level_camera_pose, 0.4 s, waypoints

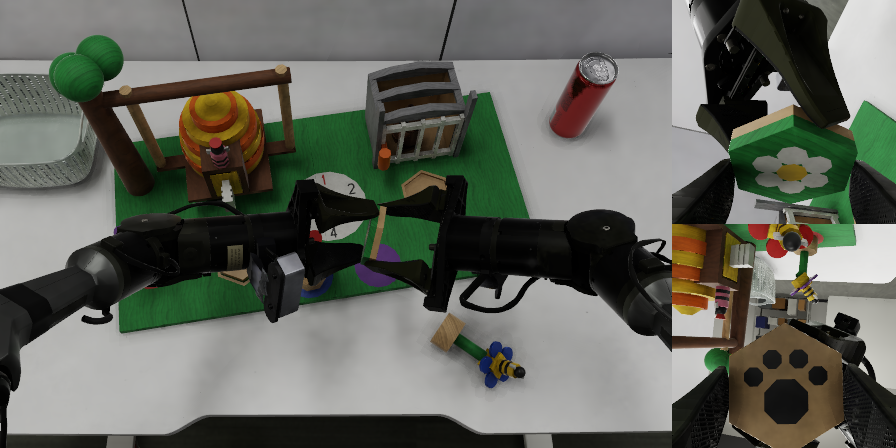R 53 664 282, -88 41 24, -21 11 -97, 59. L 27 664 289, 95 25 20, -16 91 -38, 59. Camera 889, 0 91 41, 100 0 0
R513666320412541524479511403059 L507666322595525520484591462059

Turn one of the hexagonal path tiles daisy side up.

R513666320412541524479511403082 L506666322595525520484591462019
